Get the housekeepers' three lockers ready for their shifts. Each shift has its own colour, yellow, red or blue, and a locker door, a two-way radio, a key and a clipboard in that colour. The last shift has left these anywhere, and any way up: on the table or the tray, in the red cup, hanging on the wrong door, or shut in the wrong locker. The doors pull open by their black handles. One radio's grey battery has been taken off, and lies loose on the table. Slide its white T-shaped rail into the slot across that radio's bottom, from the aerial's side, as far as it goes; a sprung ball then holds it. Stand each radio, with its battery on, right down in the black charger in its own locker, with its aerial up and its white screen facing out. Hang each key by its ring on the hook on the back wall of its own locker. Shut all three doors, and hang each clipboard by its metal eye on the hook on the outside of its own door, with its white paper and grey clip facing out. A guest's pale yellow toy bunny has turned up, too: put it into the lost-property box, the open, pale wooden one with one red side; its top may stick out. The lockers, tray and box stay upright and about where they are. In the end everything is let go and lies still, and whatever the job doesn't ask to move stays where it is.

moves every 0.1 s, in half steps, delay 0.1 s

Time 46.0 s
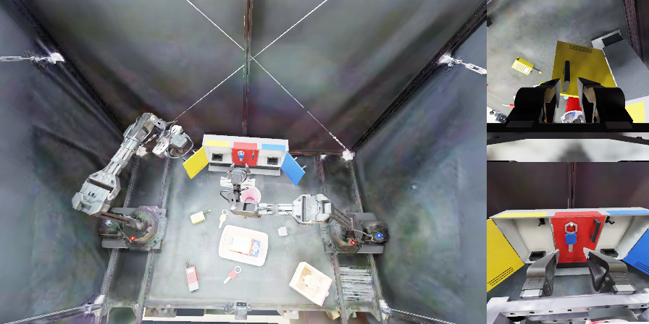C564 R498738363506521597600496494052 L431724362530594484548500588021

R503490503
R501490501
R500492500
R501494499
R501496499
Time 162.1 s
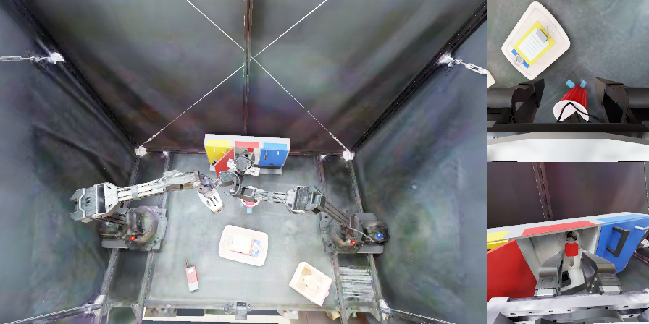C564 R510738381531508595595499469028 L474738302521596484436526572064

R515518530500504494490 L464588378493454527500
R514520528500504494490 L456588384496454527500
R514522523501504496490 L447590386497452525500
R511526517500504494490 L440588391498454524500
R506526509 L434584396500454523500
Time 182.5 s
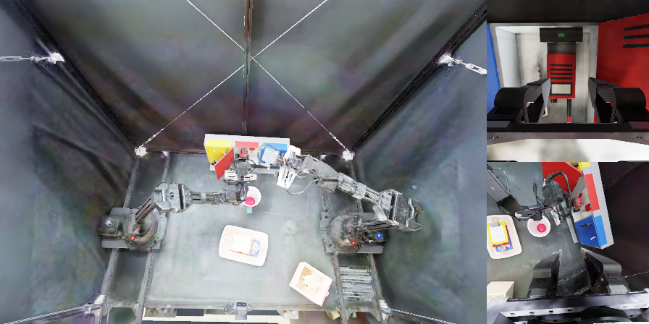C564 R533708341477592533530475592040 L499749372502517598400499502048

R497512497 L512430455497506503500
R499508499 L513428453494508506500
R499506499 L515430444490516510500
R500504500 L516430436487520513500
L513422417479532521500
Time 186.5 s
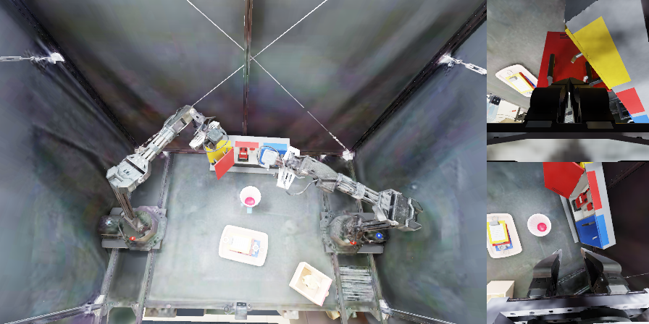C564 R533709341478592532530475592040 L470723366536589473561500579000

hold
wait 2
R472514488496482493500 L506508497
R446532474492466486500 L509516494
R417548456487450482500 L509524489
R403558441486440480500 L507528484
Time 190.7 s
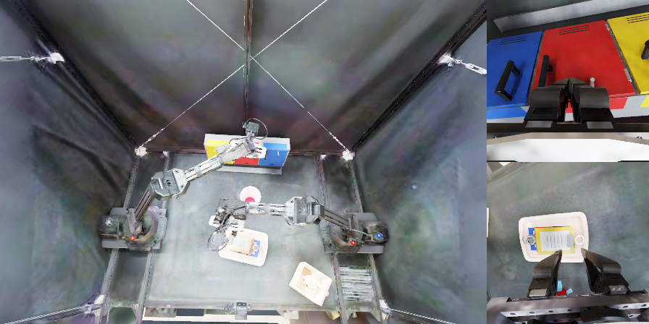C564 R485770281511593466404518519040 L508732374509589544402499522000

L497492503
L496494504
L496492504
L496494504
L497498503
hold
hold
L497502503
L497502503
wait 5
R501516493
R503528486
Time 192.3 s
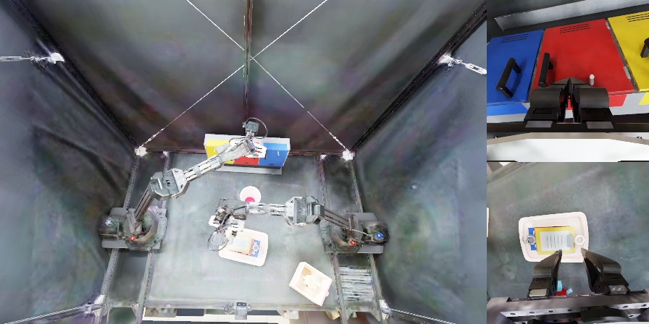C564 R485770281511594466404518519040 L508731374509589544402499522000

R504534482
R506526486
R506522489
R506524492
R506524492
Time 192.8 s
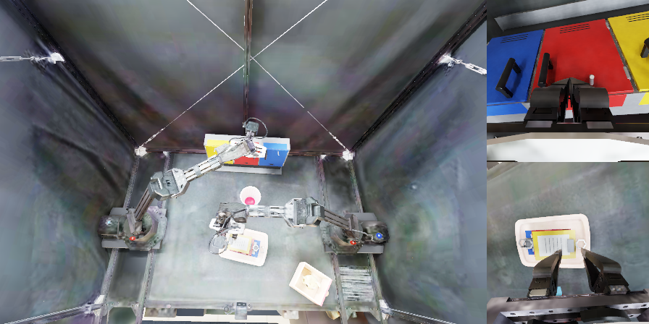C564 R485775278510594466403518519040 L508731374509589544402499522000

R506524492
R506524492
R506526492
R507524493
R509522494
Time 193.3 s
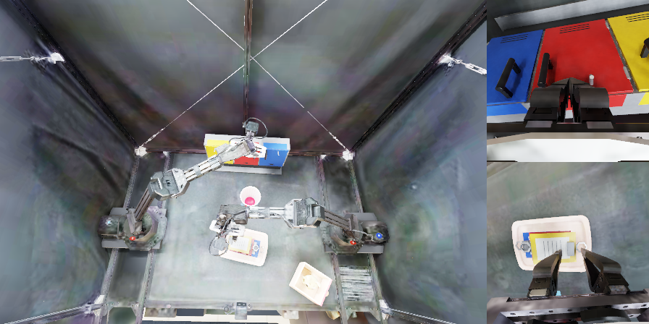C564 R485777277510594467403517519040 L508731374509589544402499522000

R506518497
R506516500
R506516500
R506514497
R506514500
R504512499
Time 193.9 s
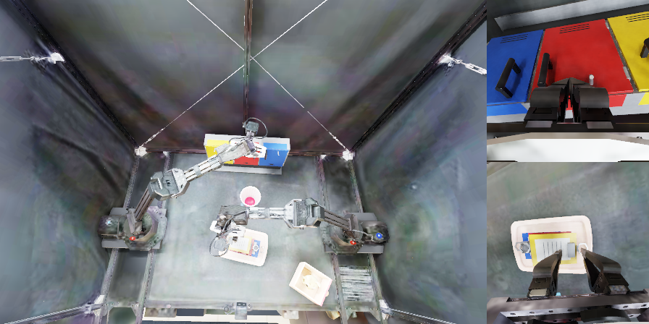C564 R486779276511594466403518519040 L508731374509589544402499521000

R503508500
hold
hold
hold
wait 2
R500500500501500501461
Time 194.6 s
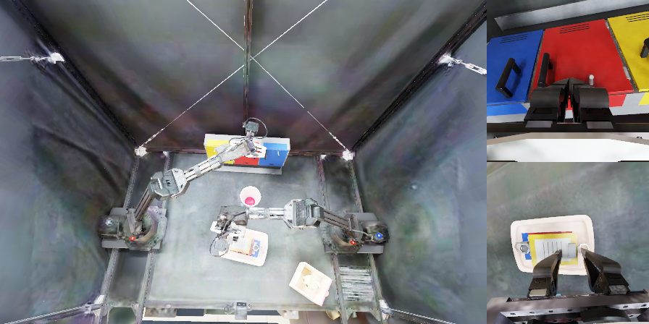C564 R486780276511594466404518519040 L508731374509589544402499521000

R500500500501500501461
R500500500501500501475
R499498501501500501486
R499496501501500501486
R497496500500500503486
hold
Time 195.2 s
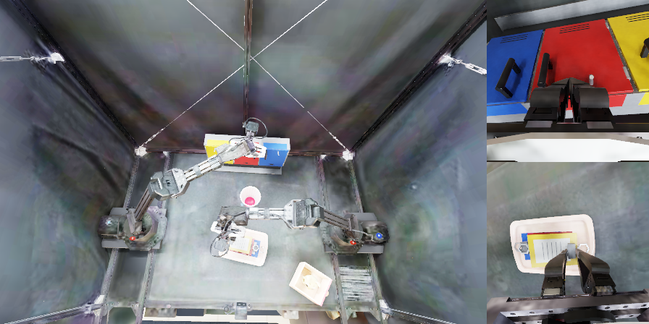C564 R487780276511594467404518519016 L508731374509589544402499521000

R497496500
hold
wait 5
R500484500 L497488491
R500470500 L497476483
R501444501 L496460470
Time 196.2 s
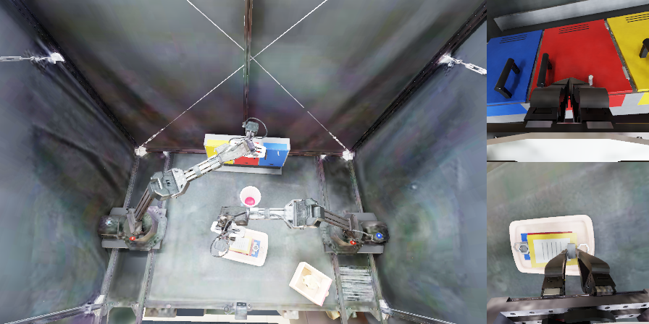C564 R487778276511594467403518518016 L506731374507590544402497520000

R497420500 L499444456
R483414514511508506490 L500430435503504494500
R470420529523516509490 L502428417501506496500
R453444549538526516490 L477450419499506496530
R440458562547532522490 L454476425496504496530
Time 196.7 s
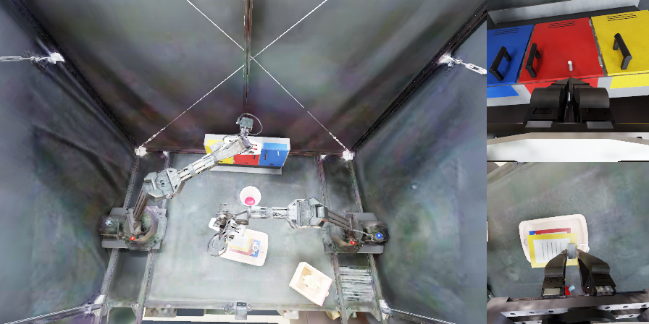C564 R482766282505598482405510531016 L498721369505589545401498516018

R433462572551534529490 L425490441497502494521
R430462574554536531490 L406498453496498496500
R432454576552536536490 L396504460496498496500
R434450573552534539490 L396508460493498496500
R437444573551532543490 L397510458493498496500
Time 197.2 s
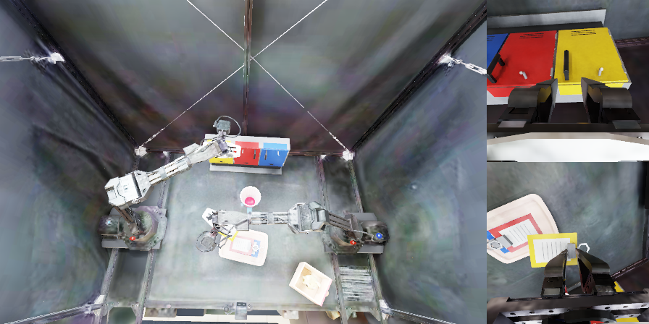C564 R470761298485597520417477550016 L475719366505589545400500510030

R440438573551530543490 L397510461493496496500
R450440575551530543490 L398512463493496496500
R457442576551530543490 L400514464494498497500
R467452586552528541490 L400516467493498499500
R475460592553526540490 L401518468493498499500
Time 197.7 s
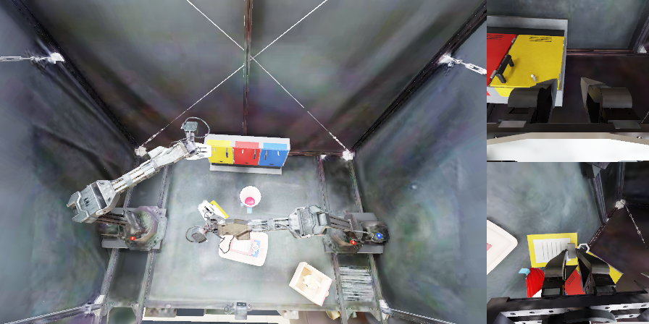C564 R459750314467574559443434550016 L446719363503590543400504500030

R488468605553526537490 L400520470493498499500
R496474616552528536490 L401520474493498499500
R508482625548528531490 L401520474490498499500
R517480634545528529490 L401522477490498499500
R526474637542528529490 L418520480490498499500
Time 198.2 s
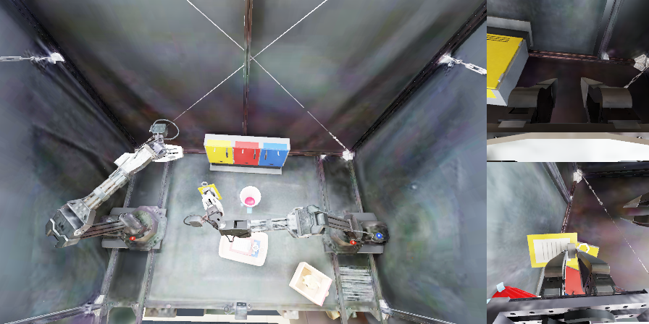C564 R458742336465537586474408529016 L417720360501591542400505492030

R529470632541526530490 L432520483492498497500
R530470619537522529490 L472520486490504499500
R529470609532520527490 L504516490493508499500
R521482586523514517490 L527516493492510500500
R514494568513508507490 L530516493493510501500
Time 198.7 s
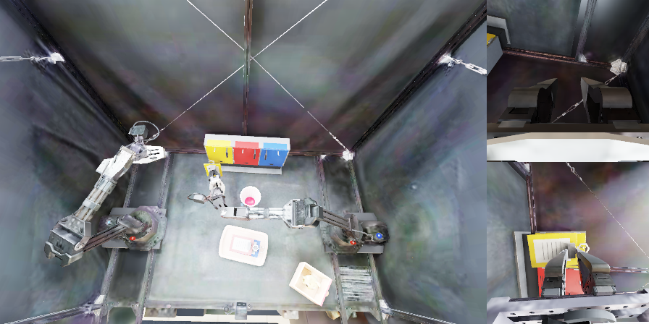C564 R464735360474509596495400508016 L405720359500591541401506487030

R505496540507504504490 L531516495494512500500
R501496524503502506490 L531516495494512500500
R500496514 L524514496494508500500
R500498511 L514508497496506501500
R501496513503502506490 L507504499
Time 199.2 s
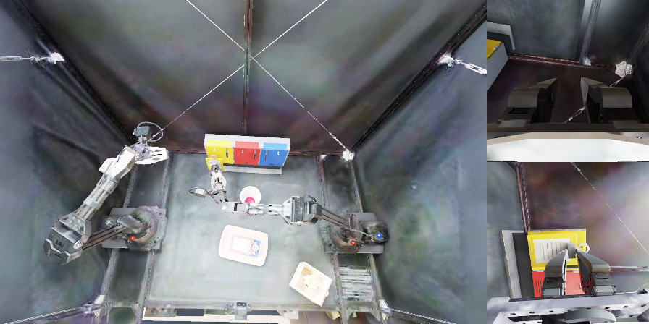C564 R464735362474508596496400507016 L408722358502592539401506490030

R501496513
R503496511
R504496510
R501498504
hold
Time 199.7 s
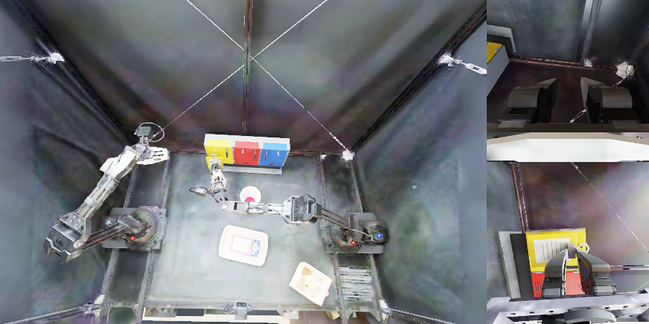C564 R465734364475506597498400506016 L408723358501592538401505491030

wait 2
R500500508
R503502517
R503502523
R503500523
R501500521
R500500517
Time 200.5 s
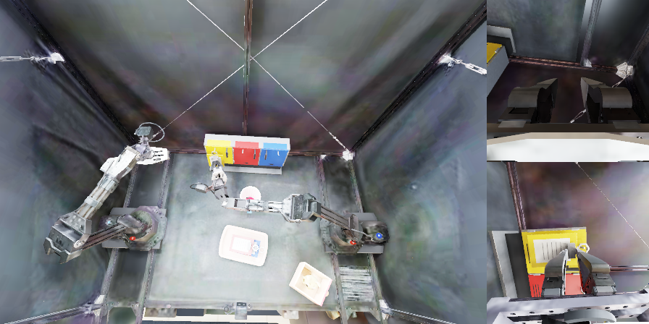C564 R465734368475506597498400506016 L408723358501593538401505491030

R498502518
R498500518
R497500511
R500506508
R499510507
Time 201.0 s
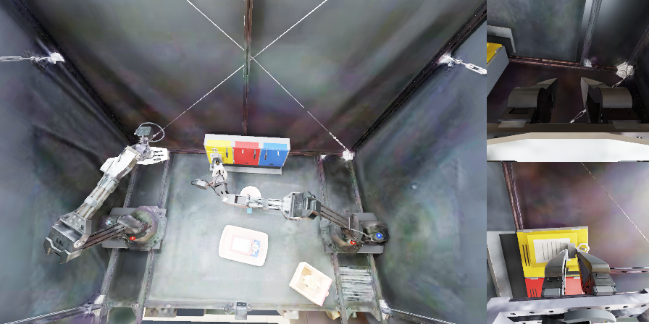C564 R465735372475506597499400506016 L408723358501592538401505491030

R499514507
R499518504
R499510501
R500504500
hold
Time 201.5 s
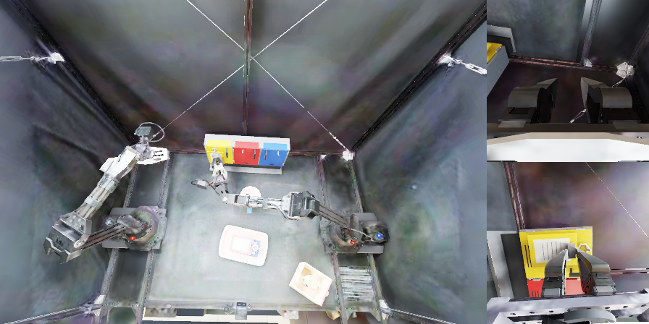C564 R465737372475506597498400506016 L408723358501592538401505491030

hold
hold
R499502499500500500514
R499502499500500500514
R499502499500500500511
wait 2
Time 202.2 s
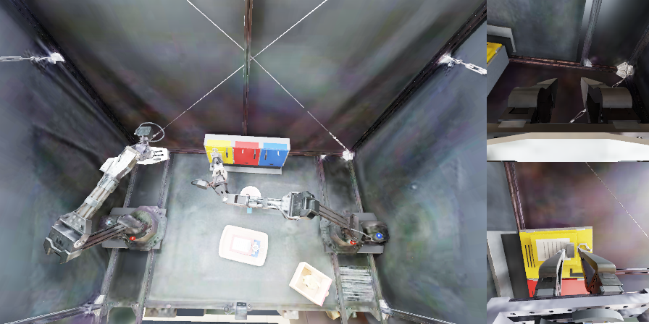C564 R465737372475506597498400506028 L408723358502592538401505491030

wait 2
R503498489
R504498479
R509498466
R510494456
R515488435499498501500
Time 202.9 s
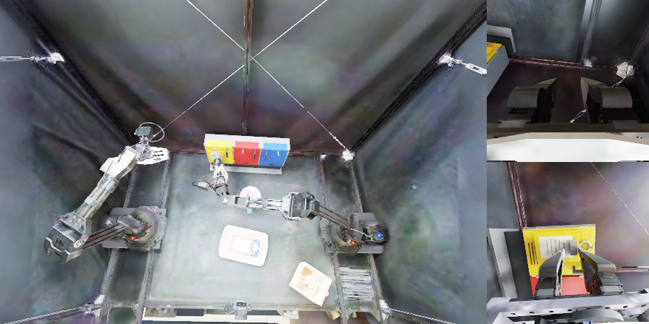C564 R467739370476507597498400506028 L408723358502592538401505491030

R519484417496498504500
R518496398487502515500
R519508388479506524500
R524524370467510535500
R532534359460514542500
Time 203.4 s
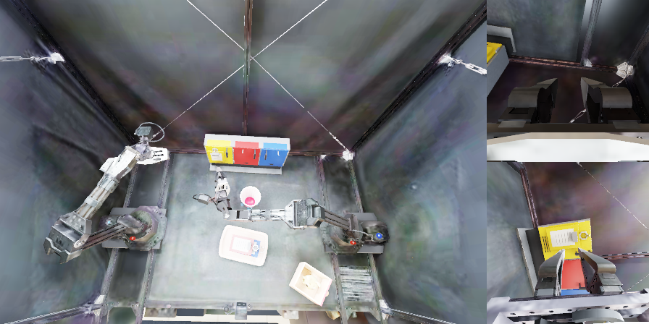C564 R471742347479517596517404521028 L408723358502592538401505491030

R545542355456522546513
R553546355452526545513
R566548362450534543507
R574548370449538542500
R577546382450544541500
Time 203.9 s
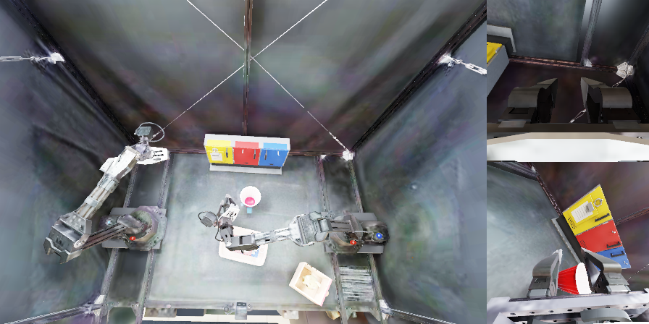C564 R482752319489543590555427541040 L408723358502592538401505491030

R576544389450546538500
R573538400452550534500
R570536403453552529500
R561530409456554527500
R556524408456556527500
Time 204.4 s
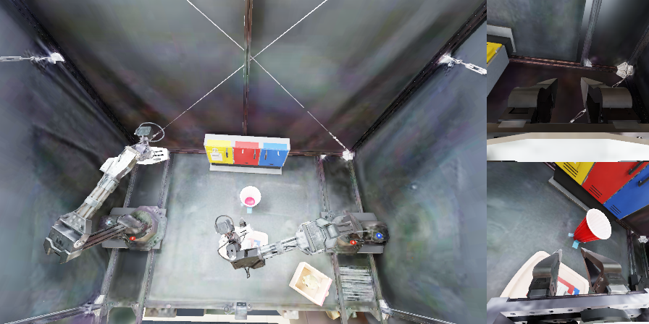C564 R498763298507571570587462530040 L408723358502592538401505491030

R543514407457558525500
R536508406456558524500
R526502404457556519500
R519498403460556517500
R516506422469542511500
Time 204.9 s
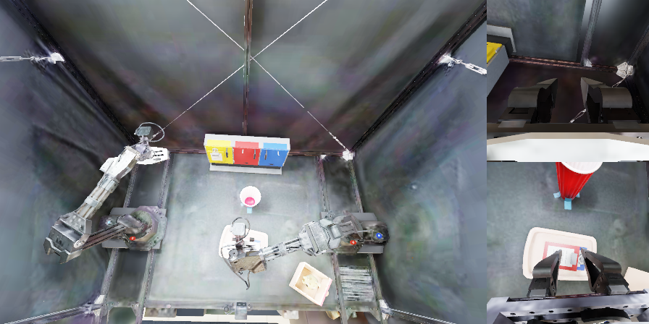C564 R507768276519591537598485488040 L408723358502592538401505491030

R513516442476530507500
R509512466486514503500
R507504484493504501500
R506500494
R509500497
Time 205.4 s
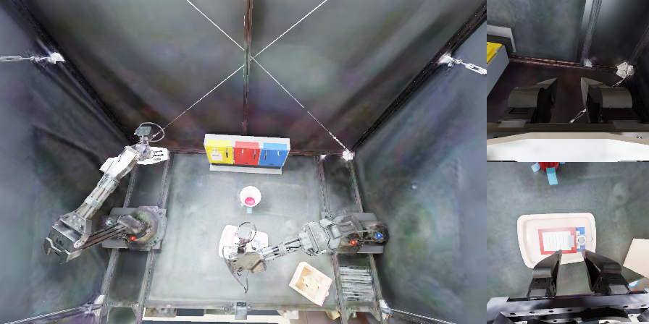C564 R507770271519594527597487479040 L408723358502592538401505491030

R509498497
R507498499
R506498497
R503500497
hold
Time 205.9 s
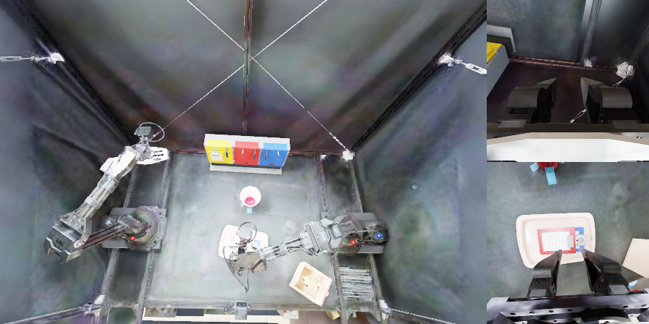C564 R508770271519594527597486479040 L408722358502592538401505491030

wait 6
R500510506499498490500
R501522510496498482500
R501534513496500484500
R501538518497502491500
R501534518
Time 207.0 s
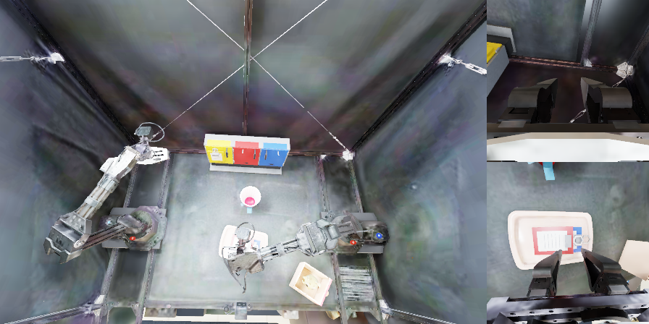C564 R509773271525594525596479483040 L408722358502592538401505491030

R503532517
R504530516
R506530517
R506528517
R506530517
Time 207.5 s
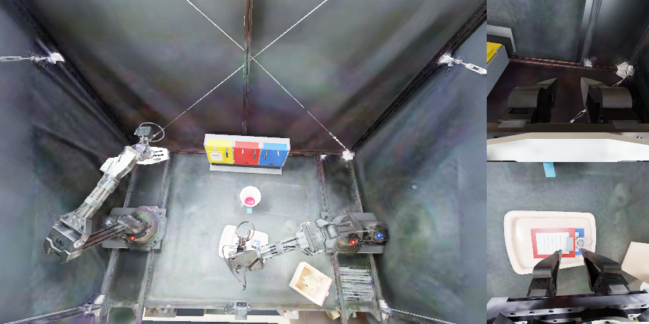C564 R509776272525594525596479483040 L408722358502592538401505491030

R506528517
R504524516
R503520514
R503516514
R501514513
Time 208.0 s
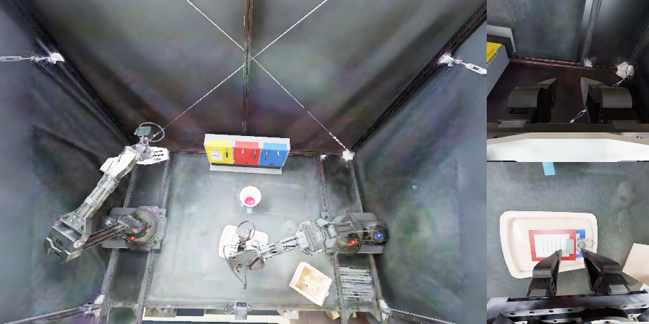C564 R510778272525594524596479483040 L408722358502592538401505491030

R503514511
R503514514
R501512510
R500508506
R500504503
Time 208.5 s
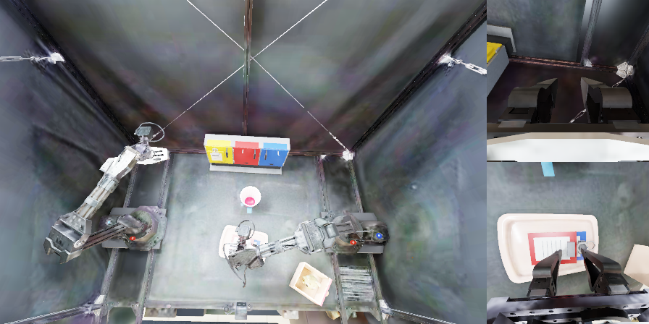C564 R510779274527593525596477482040 L408722358502592538401505491030

hold
hold
R500500500500500500460
R500498500500502500460
R500500500501502499475
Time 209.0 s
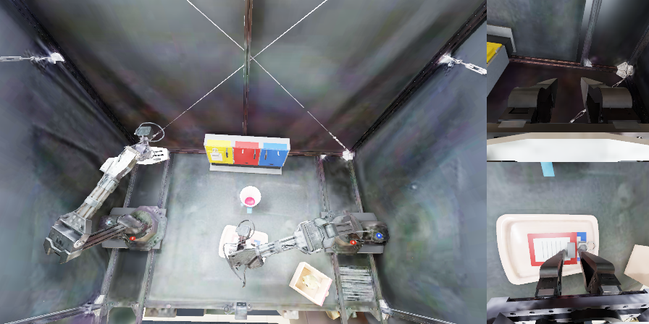C564 R510780274527593525596477482016 L408722358502592538401505491030

R499500499500500500486
R500500500500500500486
R499500499500500500486
R499500499
R500500500
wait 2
R500488500
R500474500
R499448499
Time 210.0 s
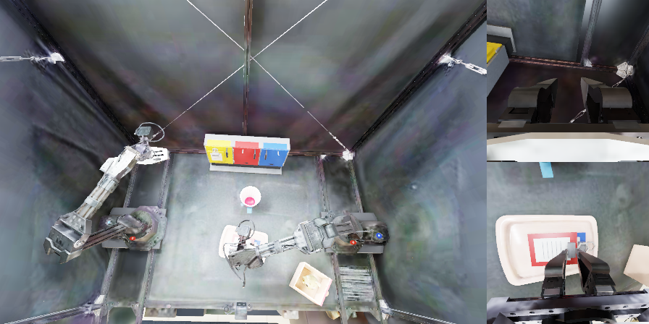C564 R511779274528592525595476481016 L408722358502592538401505491030

R496424499
R496406507501494504490
R496400516504488504490
R500412545514474497490
R501424569524462490490
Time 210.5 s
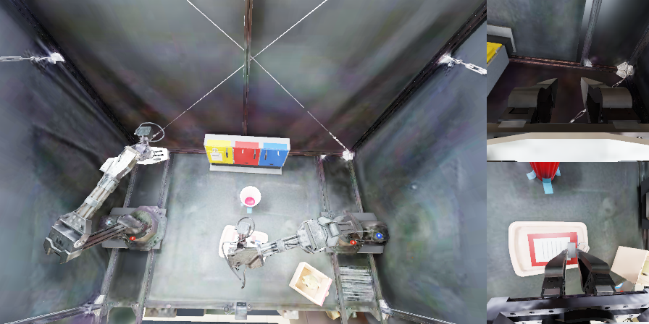C564 R511765278530590531595473488016 L408722358502592538401505491030

R504428586530454485490
R505424591533452482490
R511418591536452479490
R511412588534454478490
R511406582534456478490
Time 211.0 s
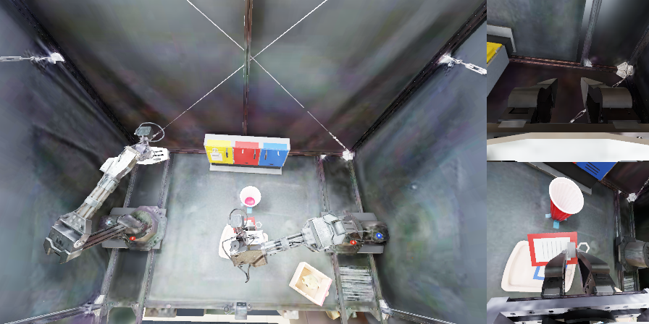C564 R512750297527575561588456515016 L408722358502592538401505491030

R509406581534458478490
R508404582537462478490
R505406582537462478490
R499408585537462478490
R497414588537464478490
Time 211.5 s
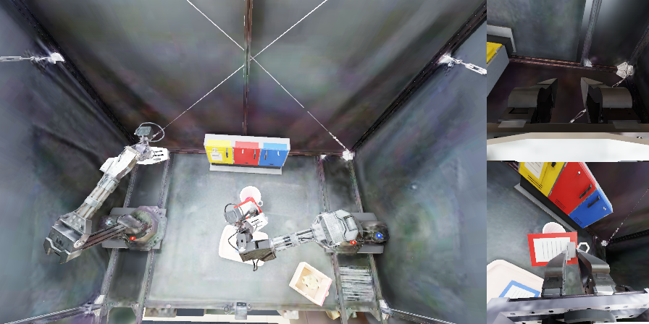C564 R512732314517551584569433527016 L408722358502592538401505491030

R488424593540464475490
R482434596541462473490
R475454600543462469490
R468468602540462466490
R464494600536464462490
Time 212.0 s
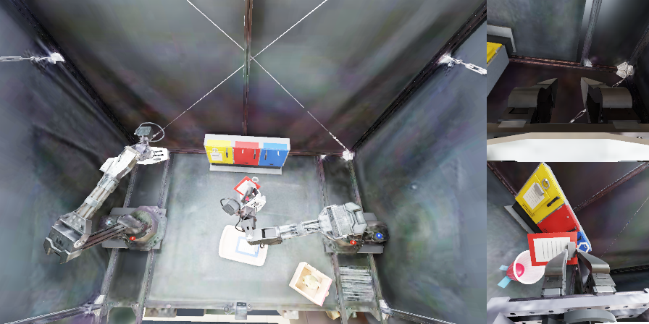C564 R506721337498520598539410519016 L408722358502592538401505491030

R464512597533464459490
R465534587526466458490
R467554580522468456490
R475562569516472459490
R481562561512476463490
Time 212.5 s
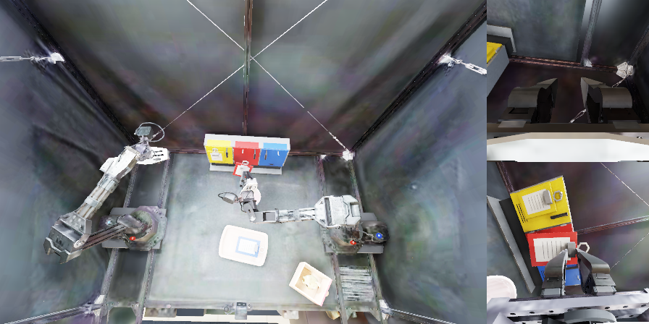C564 R498730356479507597506401509016 L408722358502592538401505491030

R490542549507484476490
R497522540504492487490
R498508521501496496490
R501504507
R499502496
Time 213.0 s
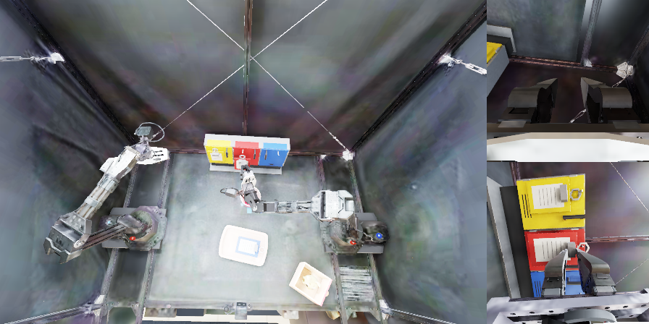C564 R498734363475507597498400507016 L408722358502592538401505491030

R499504496
R499502496
R499502496
R500502497
hold
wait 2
